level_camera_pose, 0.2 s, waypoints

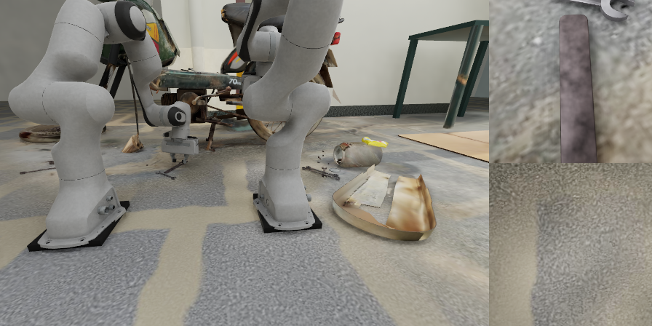R 90 90 993, -1 100 -1, 100 1 10, 78. L -330 375 1047, -8 96 -28, -94 2 35, 46. Camera 403, 0 35 94, 100 0 0
R522523498499600499600501510078 L417594512492596472406502535046

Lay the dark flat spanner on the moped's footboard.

L416595512491596472405500532048
